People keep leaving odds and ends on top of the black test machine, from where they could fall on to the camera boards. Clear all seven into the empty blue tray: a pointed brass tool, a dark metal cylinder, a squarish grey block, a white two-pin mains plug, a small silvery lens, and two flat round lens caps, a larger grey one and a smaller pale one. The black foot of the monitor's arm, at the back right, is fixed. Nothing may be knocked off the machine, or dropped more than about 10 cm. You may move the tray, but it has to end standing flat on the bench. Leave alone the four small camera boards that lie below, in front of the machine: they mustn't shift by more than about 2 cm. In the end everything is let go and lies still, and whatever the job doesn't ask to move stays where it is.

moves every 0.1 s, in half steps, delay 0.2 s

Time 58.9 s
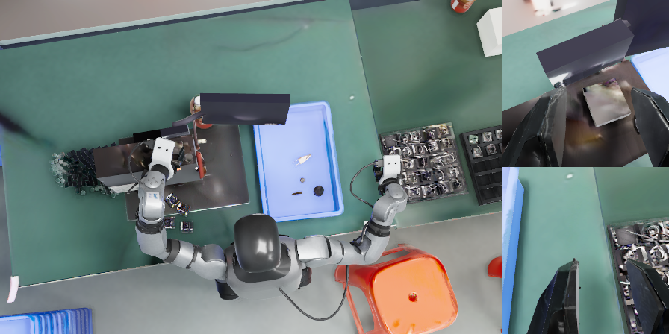C579 R594970344495565576600500506035e579953274 L443909342522561576596500473047e431902277

L515506499
L512498501e502494492
L513496499502504500460
L510498500502504499460
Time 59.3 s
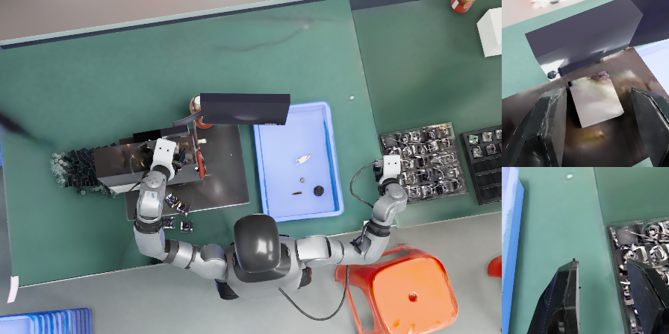C579 R594970344495565576600500506035e579953274 L443913342522563575596500473047e430904277

L508502500500504498467
L506498499500502498470
L506498499500502500470
L506498499500502500470
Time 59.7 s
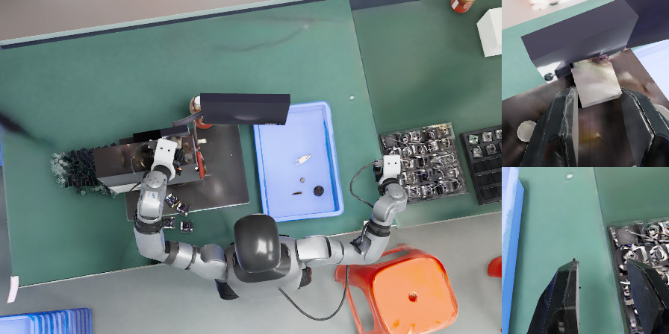C579 R594970344495565576600500506035e579953274 L444913342522562575596500472031e430904276

L504498499
hold
hold
hold
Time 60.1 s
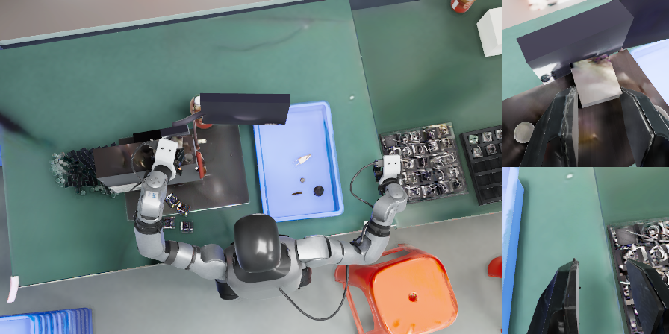C579 R594970344495565576600500506035e579953274 L445913342523562575596500471031e430903276

hold
L500498500
L500494500502502499490
L498490500
L494486501504502499490
L493482502504502499490
